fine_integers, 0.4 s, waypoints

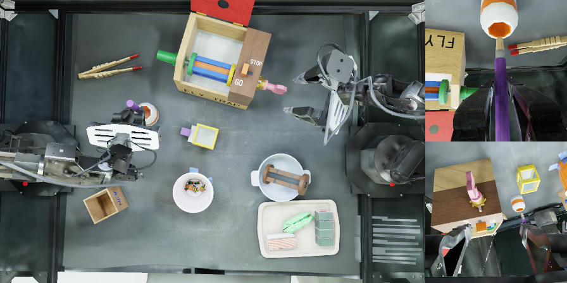R 134 -175 231, 16 72 -67, -92 36 17, 64. L 112 179 154, 63 -8 -77, 6 100 -5, 14. Camera -8 -1 910, 6 0 -100, 1 -100 0
13374,-17451,23068,-13060,20724,7739,6377,11157,17906,15361,556,24525,-886,1380

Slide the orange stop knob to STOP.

15932,-8459,23796,-16167,22693,3986,6417,11153,17896,15373,555,24525,-889,0
